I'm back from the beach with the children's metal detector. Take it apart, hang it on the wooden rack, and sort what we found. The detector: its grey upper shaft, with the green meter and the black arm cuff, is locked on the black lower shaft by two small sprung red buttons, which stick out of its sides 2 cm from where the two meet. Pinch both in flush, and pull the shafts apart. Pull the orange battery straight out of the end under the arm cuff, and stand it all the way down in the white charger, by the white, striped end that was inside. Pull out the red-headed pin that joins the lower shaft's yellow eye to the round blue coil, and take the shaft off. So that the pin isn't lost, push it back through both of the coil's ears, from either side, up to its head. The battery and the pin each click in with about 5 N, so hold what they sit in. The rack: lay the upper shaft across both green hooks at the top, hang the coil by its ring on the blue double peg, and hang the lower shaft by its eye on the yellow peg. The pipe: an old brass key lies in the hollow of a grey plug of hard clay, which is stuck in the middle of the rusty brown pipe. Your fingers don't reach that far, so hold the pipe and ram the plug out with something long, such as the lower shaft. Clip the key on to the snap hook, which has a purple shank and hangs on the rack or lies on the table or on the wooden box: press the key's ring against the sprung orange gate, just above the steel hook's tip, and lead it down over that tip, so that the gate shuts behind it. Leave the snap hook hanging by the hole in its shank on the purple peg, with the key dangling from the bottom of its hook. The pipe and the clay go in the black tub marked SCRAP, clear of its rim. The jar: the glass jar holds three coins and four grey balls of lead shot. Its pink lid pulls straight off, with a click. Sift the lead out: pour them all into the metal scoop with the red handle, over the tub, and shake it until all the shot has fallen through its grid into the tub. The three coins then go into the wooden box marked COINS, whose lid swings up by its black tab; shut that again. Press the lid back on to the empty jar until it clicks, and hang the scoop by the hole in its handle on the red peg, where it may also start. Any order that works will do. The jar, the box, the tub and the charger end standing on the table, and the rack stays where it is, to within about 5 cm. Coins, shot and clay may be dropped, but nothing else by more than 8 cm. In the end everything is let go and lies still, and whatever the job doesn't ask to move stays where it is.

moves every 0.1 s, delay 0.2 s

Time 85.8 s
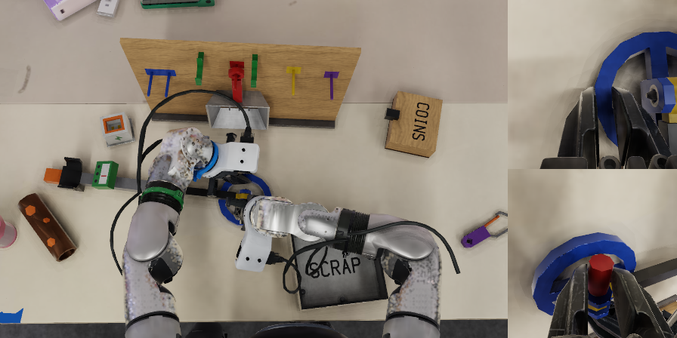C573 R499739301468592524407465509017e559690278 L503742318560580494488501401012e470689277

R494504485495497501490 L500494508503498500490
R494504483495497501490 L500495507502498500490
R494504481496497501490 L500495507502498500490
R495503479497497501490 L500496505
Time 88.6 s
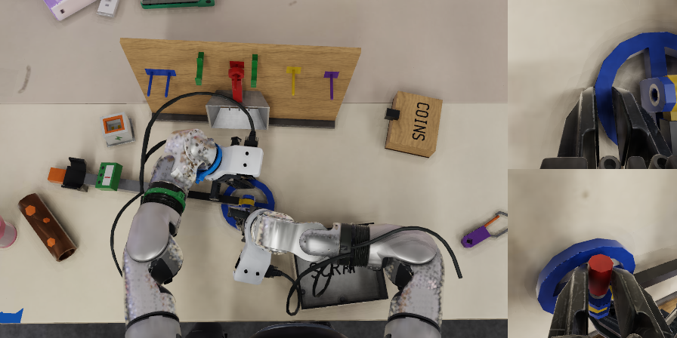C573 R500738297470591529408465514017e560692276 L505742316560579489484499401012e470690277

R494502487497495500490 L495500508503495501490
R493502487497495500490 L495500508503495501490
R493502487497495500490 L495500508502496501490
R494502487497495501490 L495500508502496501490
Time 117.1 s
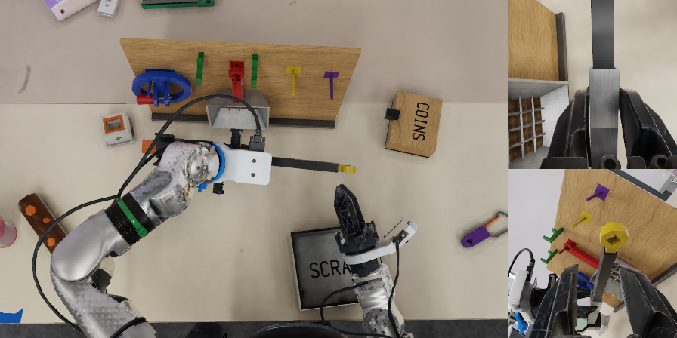C573 R539706306468471590532586539031e571713222 L506716319556577529491541409020e450676272

L504491501502501498490
L503494500
L502497500
hold
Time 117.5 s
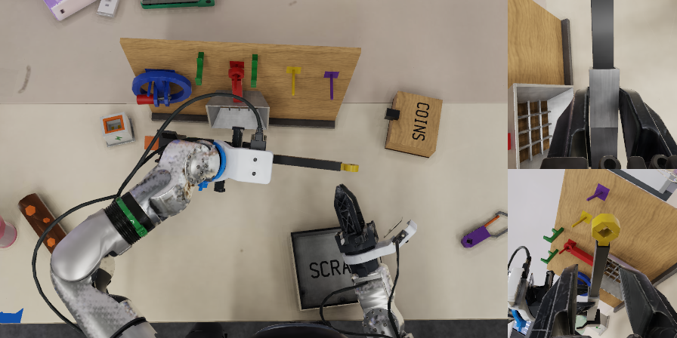C573 R539706306468471590532586539031e571714222 L507713320558576530491543410020e450676272

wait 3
R498497509
R495495518
R493495524499500501500
R494498525
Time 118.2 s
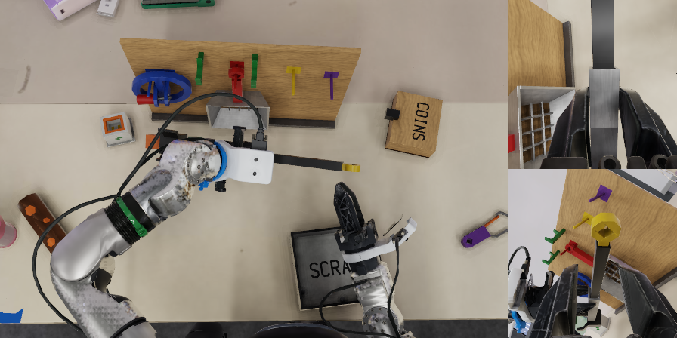C573 R538704310468469589532585541031e570714226 L507713320558576530491543410020e450676272

R496500519497501501500
R498502513
R499503506
R500502503
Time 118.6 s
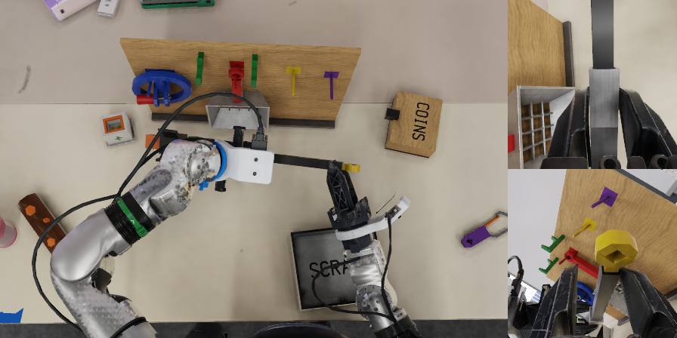C573 R536703315469470590532586540031e569716231 L507713320558576530491543410020e450676272

R500502502499500501469
R501501502499500501469
R501501501499500501482
R501501501500500500489
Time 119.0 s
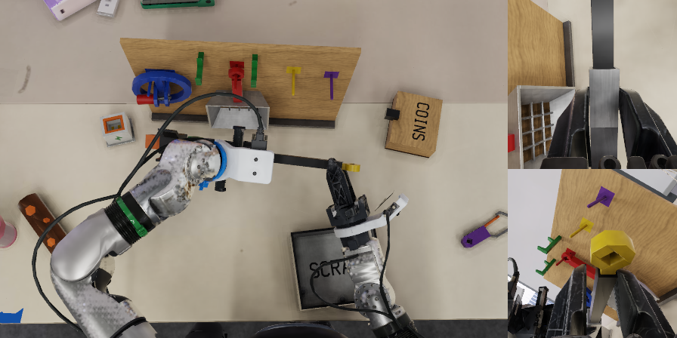C573 R536703316469470590532586539012e568716232 L507713320558576530491543410020e450676272

R500500501500500500489
R501500501500500500489
R501500500
R501500500
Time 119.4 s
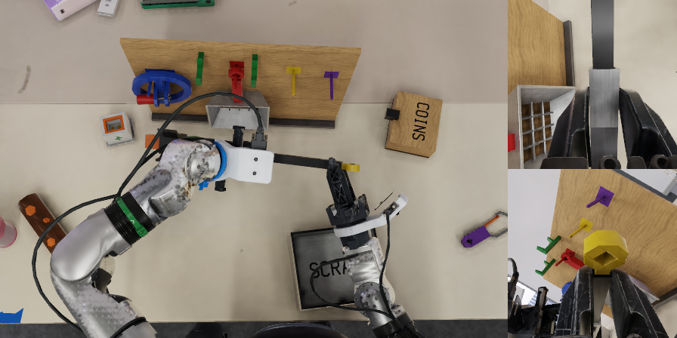C573 R536703316469470590531586539012e568716232 L507713320558576531491543410020e450676272

R500500500
hold
R507499499 L493502501
R513497497 L487504503
R519495496 L482505504
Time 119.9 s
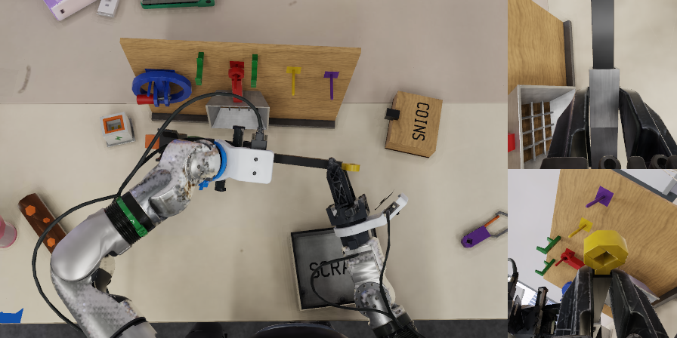C573 R536703316468470590531586540012e569715232 L507713320558575530491543410020e450676272

R524494496 L475506506
R523494499501504502490 L475506508500496503490
R521494502501506502490 L475507509499494504490
R521495504502508502490 L475509510499492505490
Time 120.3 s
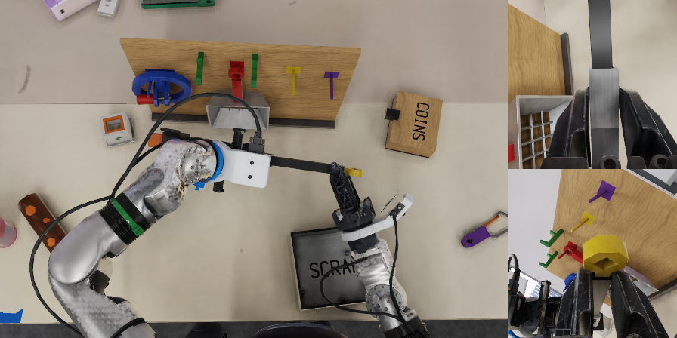C573 R537703313461472588529587540012e572714231 L508712318565572526485545412020e449677271

R521495504502508501490 L475509510499491506490
R521495504502508501490 L475509510499491506490
R521495504502508501490 L475510510499490506490
R521495504502509501490 L475510510499490506490
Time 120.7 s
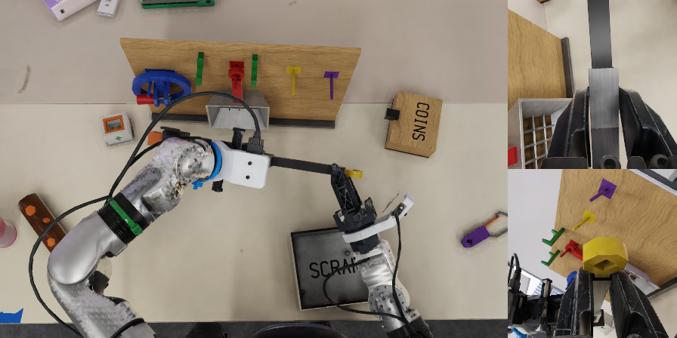C573 R537703313461472588529587540012e573714230 L508712318565571525485545412020e449676270

R520495504502509501490 L475510510499491506490
R520495504502509501490 L475510509499491506490
R507498501 L489507500498497502490
L500502498
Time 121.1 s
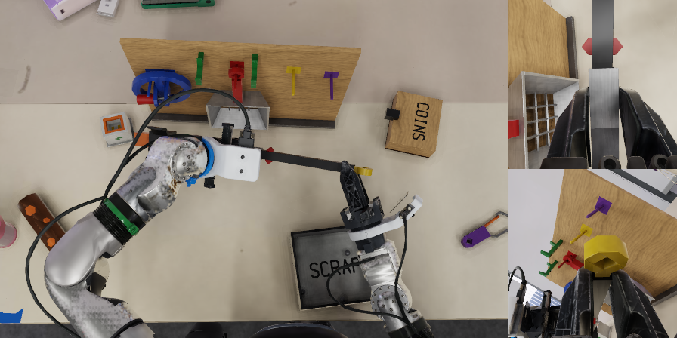C573 R542701315469470590531586539012e573714230 L501714321558575531491543410020e448676270

hold
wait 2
R517509505500496495490 L498508501493489500490
R534519510499492490490 L496517501486478500490
R549526512497490489490 L497523500481470501490
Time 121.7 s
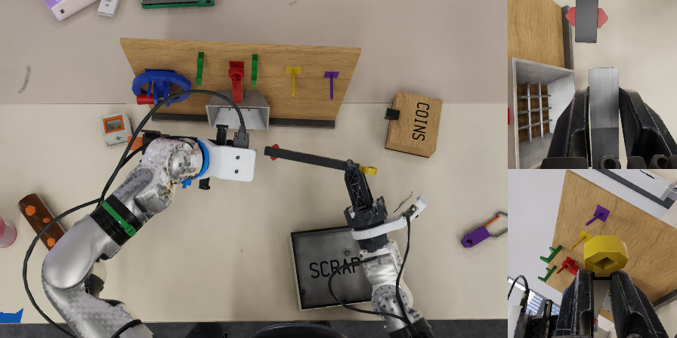C573 R545703315465471589534585540012e576711231 L500716321556577532497540408020e449677270

R553524511495490493490 L500522499480468501490
R556522508491491496490 L500521498480467503490
R559521506488492498490e514483518 L499520497481466505490
R561519502484495501490e510484518 L496520497481465506490
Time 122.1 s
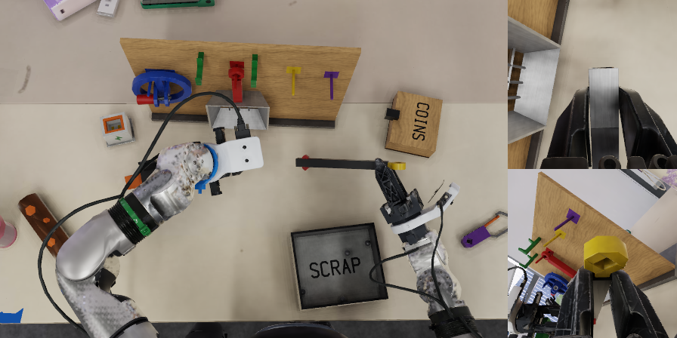C573 R562712319451482585538584539012e584704236 L501724321542585532531520407020e455680274

R561518498481497503490 L495520496482465505490
R562516493476501505490 L493520496482465505490
R562514490473504508490 L493521494482465505490
R560514483469509511490 L493526493486473504490
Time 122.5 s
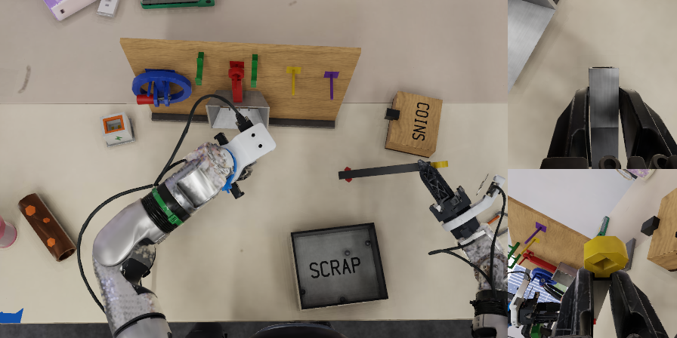C573 R579716319447497585535590525012e588697243 L501730321527592530562507422020e463685277

R560514478466514511490 L493531493490482503490
R540512480476511508490 L494525497495492503490
R521509487487507504490 L498517501499497502490e501500500
R508508491494503501490 L500512501e498498501
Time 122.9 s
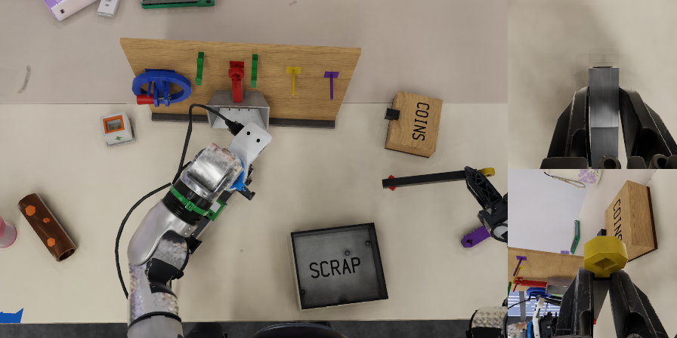C573 R597719315455519587525596491012e589688251 L499739319517596522580499440020e471689278

R505502497 L504510497
R504499499 L506507497
R504499499 L505505497
R503499499 L505505497499502500524
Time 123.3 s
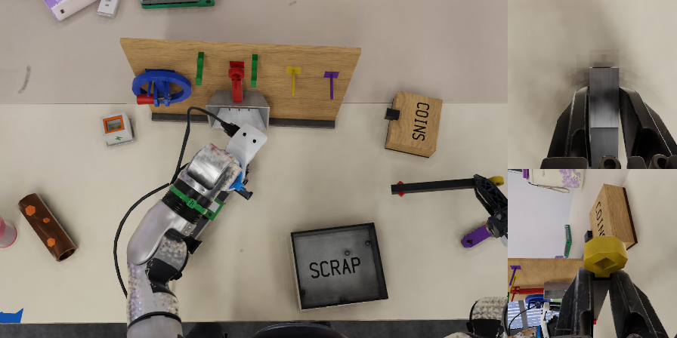C573 R598721313457523587524596486012e589686254 L498741320515596523581501442020e471689278

R502498500 L505505497499502500524
L504505496498502500520
L504503496
L503502497
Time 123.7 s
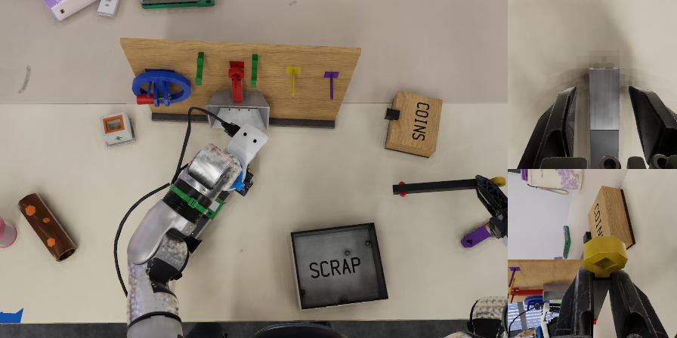C573 R599721313457524587524596485012e589686254 L498742320515596523581501441042e471689278

L502501499
hold
hold
hold
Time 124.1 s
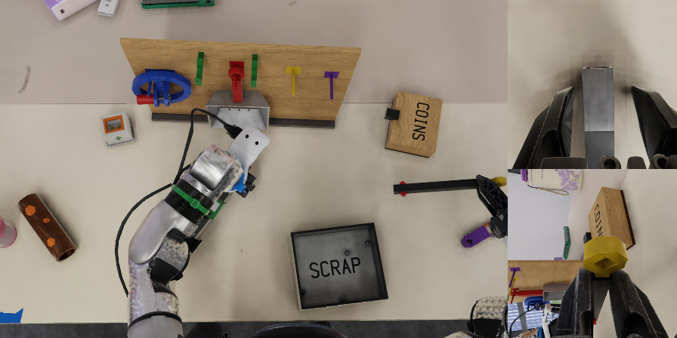C573 R599721313457524587524596486012e589686254 L499743319516596522580501440042e471690278

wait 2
L495481497502499499500
L489462494503498498500
L468457506512489494505
L452465518519480490505
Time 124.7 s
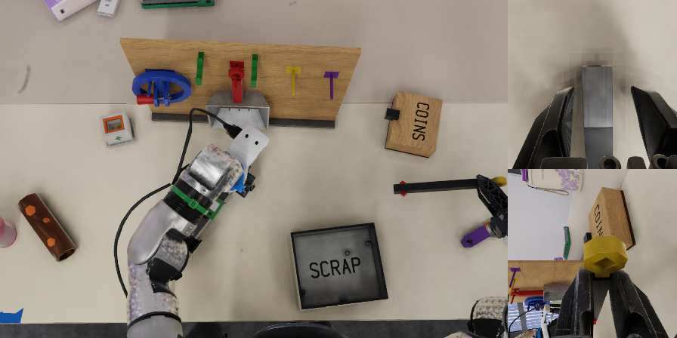C573 R599721313458524587524596486012e589686254 L495736319516595526582502443043e466690275

L439474520523474489506
L433476517523471491500e453508463
L430482502520471495506e455507455
L431488491518472497505
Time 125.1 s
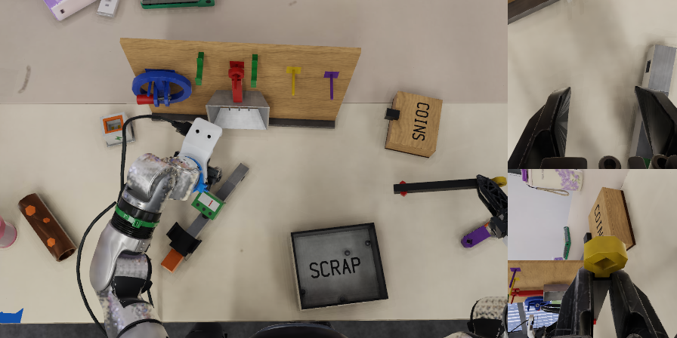C573 R599720313458524587524596486012e589686254 L476730322513587547594504467050e454693266

L436491480516473498506
L432488477516472501500
L432485473516471503505
L431483470515470504500
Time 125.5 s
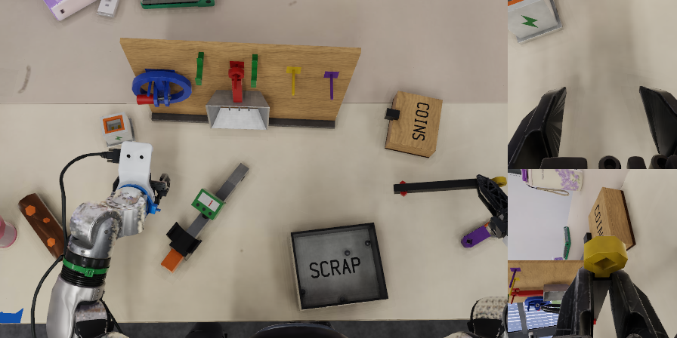C573 R599720313458524587524596486012e589686254 L452731314495579561600505501057e442696248

L443484474513474504500
L454486478510479504500
L462490480507482503500
L462493477505483503500
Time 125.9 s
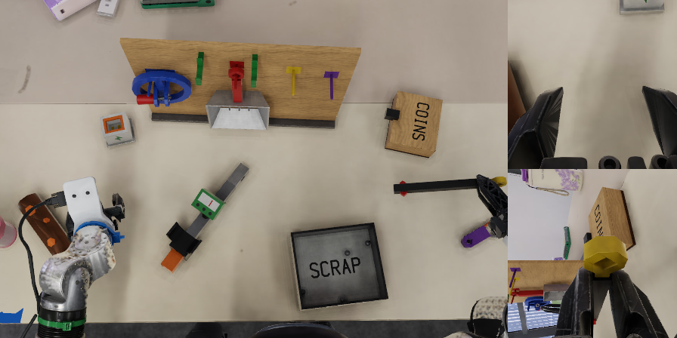C573 R599720313458524587524596486012e589686254 L433729303472570566594505534060e440698231

L456506466504476499500
L451519455504470496500
L463515466503477497500
L476503483501488501500
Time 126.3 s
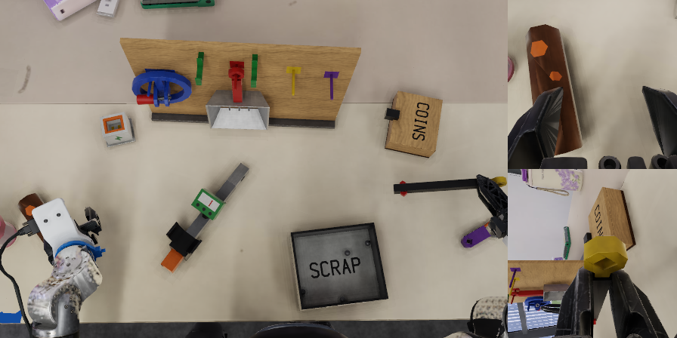C573 R599720313458524587524596486012e589686254 L422732293461569560584500555060e441700225

L489496495500497503500
L492498495499499503500
L493499495499499503500
L493499494499499503500
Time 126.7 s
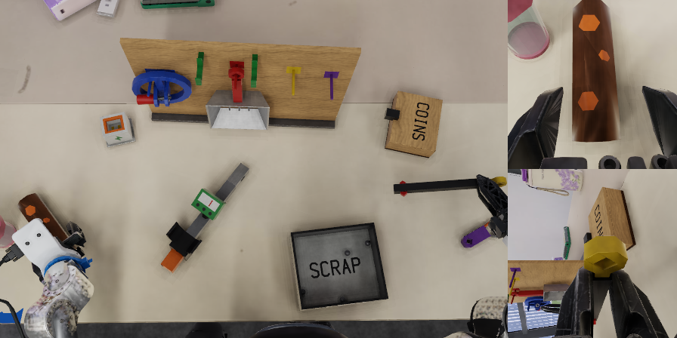C573 R599720313458524587524596486012e589686254 L418733290456568558578498562060e444702220

L495499496
L497499498
L499499499
hold
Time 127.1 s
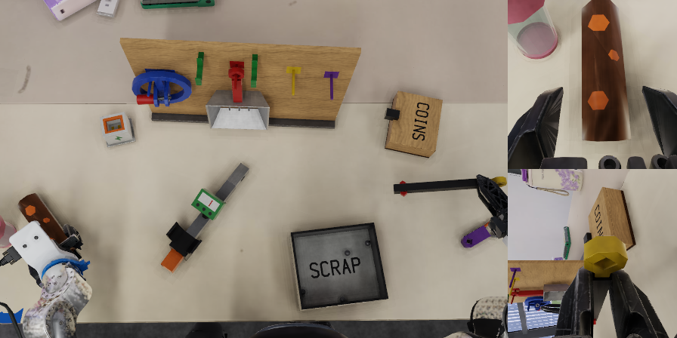C573 R599720313458524587524596486012e589686254 L417733289454568557578499563060e444701220

hold
hold
hold
L497506505
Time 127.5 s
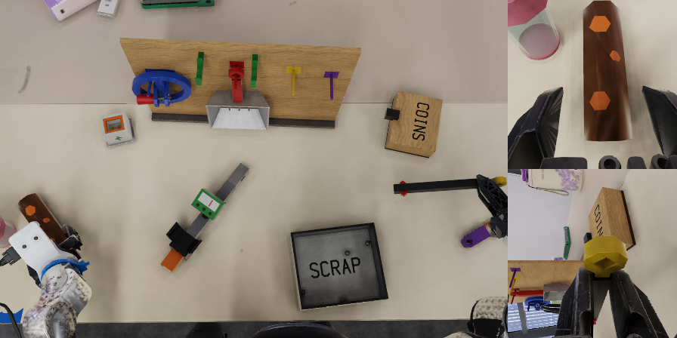C573 R599720313458524587524596486012e589686254 L416733289454568557578500563060e444702221

L493512510499499500500
L490518513
L489520512
L491516508
L494512505
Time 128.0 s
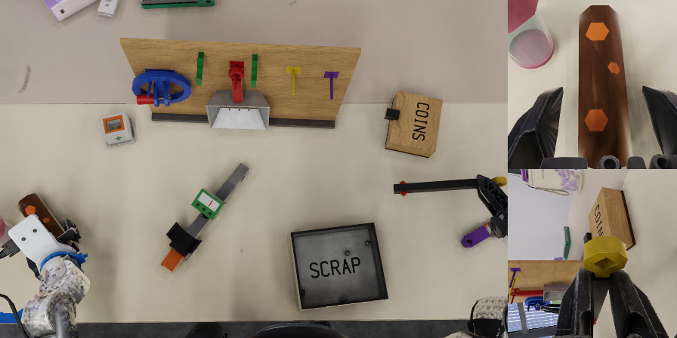C573 R599720313458524587524596486012e589686254 L414737293454568557577499564060e443702224

L497507502
L499503501
L500501501499500499460
L501501501500500499460
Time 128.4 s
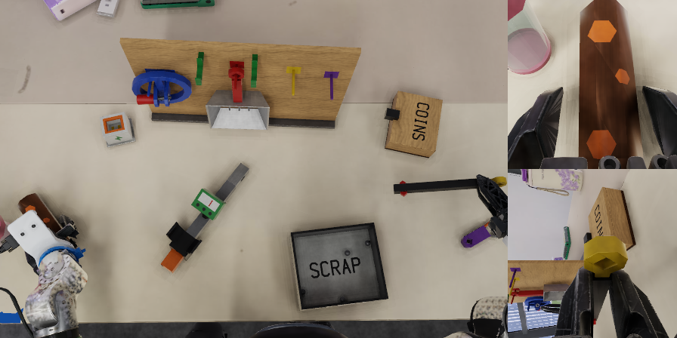C573 R599720313458524587524596486012e589686254 L412739294453568556577500564054e443703226

L501501501500500499460
L501502500500500499463
L501502500499500499462
L501501500499500499462
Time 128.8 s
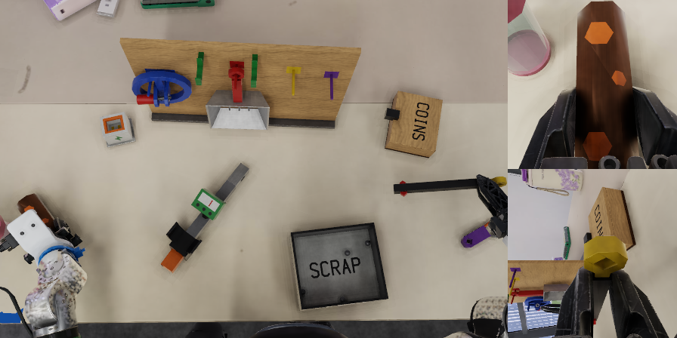C573 R599720313458524587524596486012e589686254 L412739295453568556577500564038e443703226

hold
hold
hold
hold
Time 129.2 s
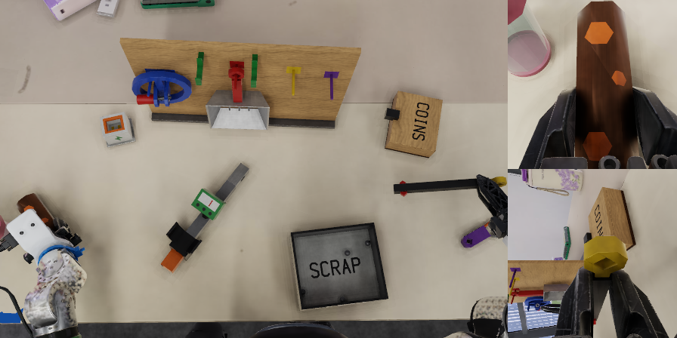C573 R599720313458524587524596486012e589686254 L412739295453568556577500564038e443702227

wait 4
L508482502501503500490
L516463505501507500490
L537452516503518500490
L552448527507525500490
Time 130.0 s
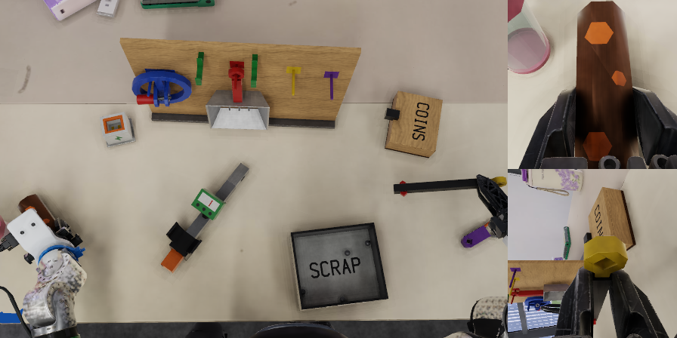C573 R599720313458524587524596486012e589686254 L416734295458571557581501559038e442701227

L566456530507531499490
L569459528507532498490
L570463526506533498490
L572466524506534498490
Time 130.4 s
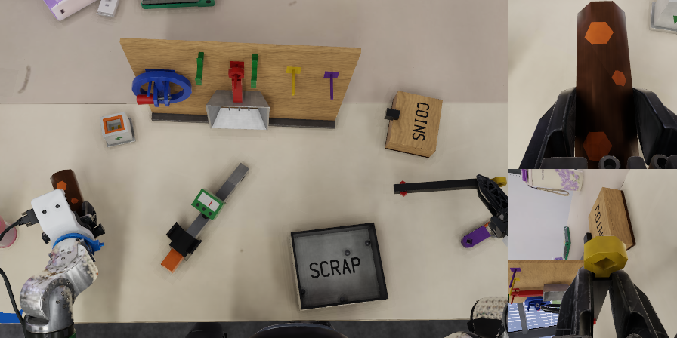C573 R599720313458524587524596486012e589686254 L434721303478568570595497532038e439697231

L575471521505535498490
L577475518505536498490
L578483514505536498490
L578488512505537498490
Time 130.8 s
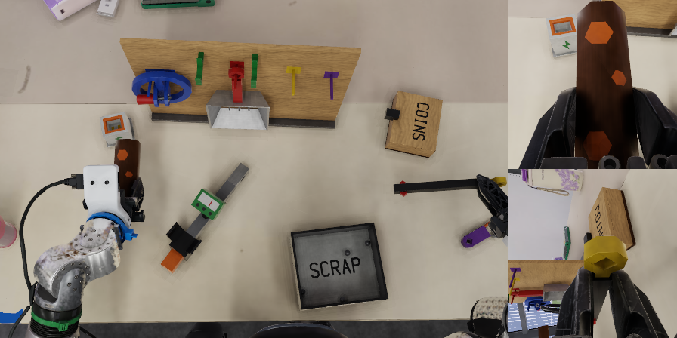C573 R599720313458524587524596486012e589686254 L460711311512564576599495489038e438694242

L578496509505537498490
L578501507505537499490
L577510503505536499490
L576513502507536498490
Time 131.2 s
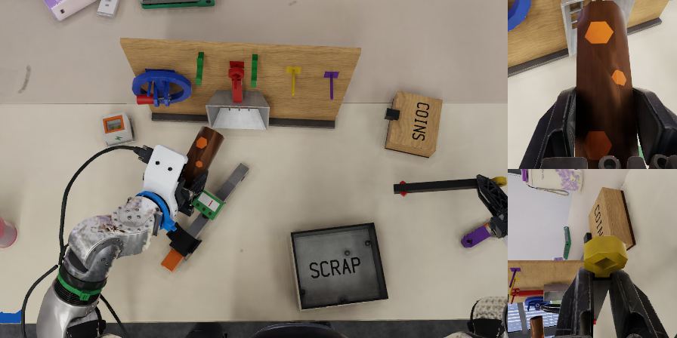C573 R599720313458524587524596486012e589686254 L492710314552560561580492440038e444694256

L576517499508536497490
L575519497508536497490
L575522494509536497490
L574525492509536498490
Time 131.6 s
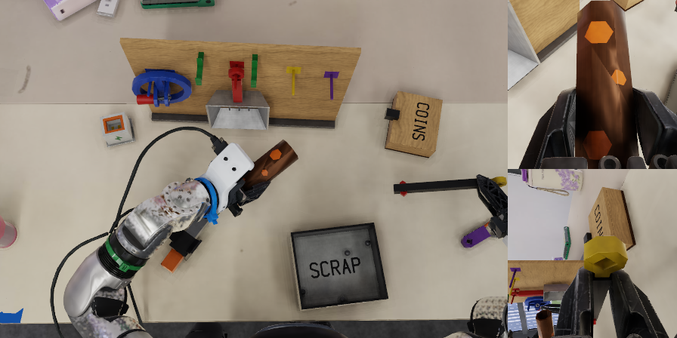C573 R599720313458524587524596486012e589686254 L515716312573557539552492415038e452695264

L570528491509534498490
L565530491509533498490
L541529496508522498490
L519526501507511499490
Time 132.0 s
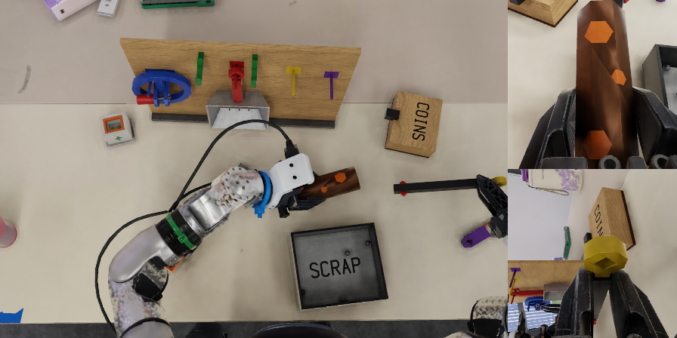C573 R599720313458524587524596486012e589686254 L541729308585552506511495401038e467697272

L505512504506504499490
L507499502505504498490
L508491501505504497490
L508491501504503498490
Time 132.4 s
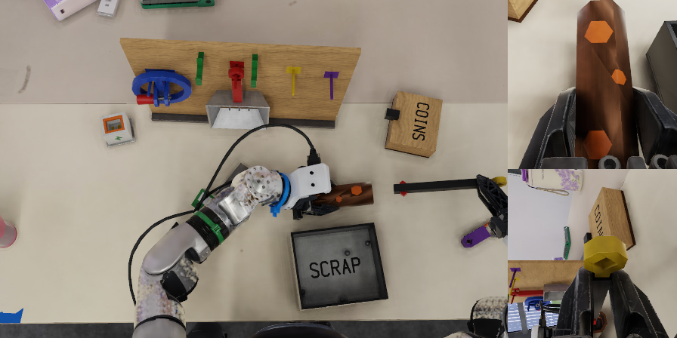C573 R599720313458524587524596486012e589686254 L542736308585553504506497400038e474699273

L508491500504503498490
L507491500504502498490
L507491500503502498490
L506492500503502498490
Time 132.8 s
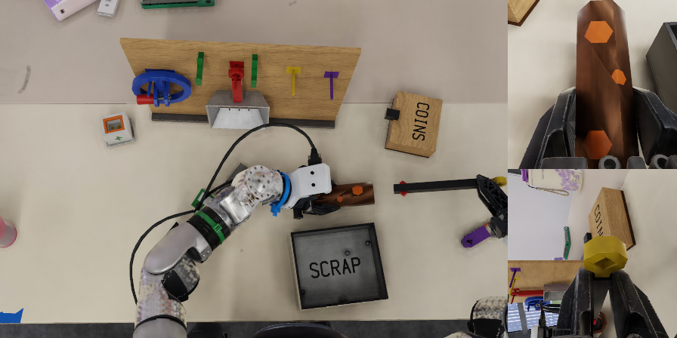C573 R599720313458524587524596486012e589686254 L543736308585553503505499400038e475699273

L502496501
hold
hold
hold
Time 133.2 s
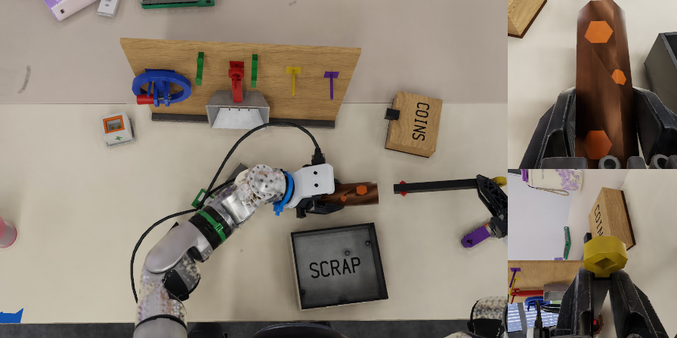C573 R599720313458524587524596486012e590687252 L544734308586551503504501400038e475698273

hold
R490503500499499501490 L500501500
R481507500498498502490 L500502500500500498490
R482498503502498502490
R489488510505499502490
R490493506503500501490
